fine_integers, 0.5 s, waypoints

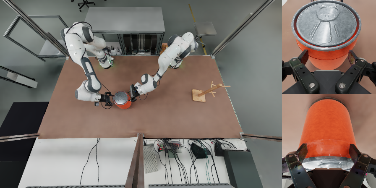R 609 -285 190, -11 56 -82, -98 -19 0, 84. L 576 -127 190, 13 -75 -65, -98 -17 1, 84. Camera 856 24 1067, -34 -1 -94, 0 100 -1
60887,-28521,18987,-20721,17046,6549,8360,57597,-12680,19039,18772,-15700,8573,8354

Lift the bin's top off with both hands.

60933,-27579,18936,-20662,17066,6501,8338,58001,-13711,18714,18780,-15633,8637,8356
